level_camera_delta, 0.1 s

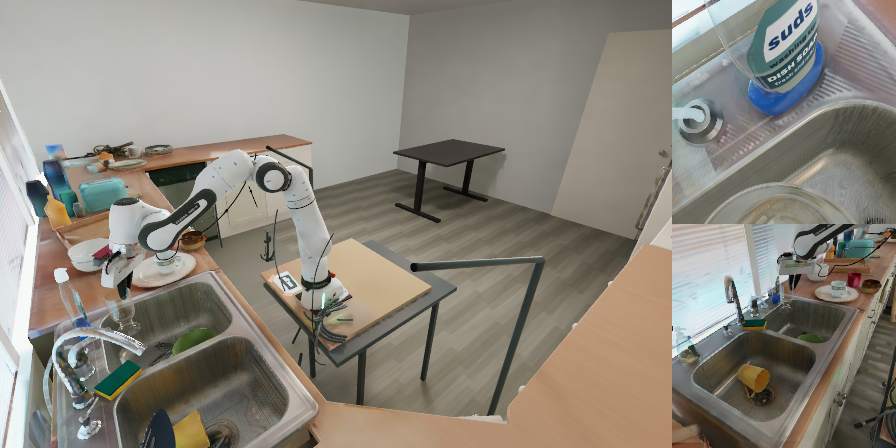R -718 692 877, -24 96 -13, -8 11 99, 7. Camera 814, 0 44 90, 100 0 0

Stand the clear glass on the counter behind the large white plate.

R463481547501520499493
